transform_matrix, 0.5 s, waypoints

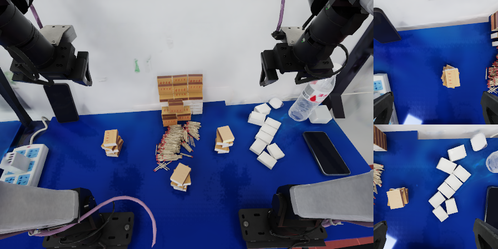R 268 -230 253, 30 4 -95, 8 -100 -1, 84. L 267 266 259, 34 -1 -94, -2 -100 0, 84. Camera -86 7 546, 61 -2 -79, -3 -100 1
right matrix: 0.950 0.075 0.303 0.268 0.067 -0.997 0.037 -0.230 0.305 -0.014 -0.952 0.253; gripper: 0.084
left matrix: 0.942 -0.024 0.336 0.267 -0.023 -1.000 -0.008 0.266 0.336 0.000 -0.942 0.259; gripper: 0.084

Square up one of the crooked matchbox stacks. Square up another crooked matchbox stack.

right matrix: 0.991 0.065 0.119 0.252 0.064 -0.998 0.010 -0.158 0.119 -0.002 -0.993 0.154; gripper: 0.077
left matrix: 0.982 -0.124 0.139 0.246 -0.125 -0.992 -0.004 0.239 0.138 -0.014 -0.990 0.157; gripper: 0.077
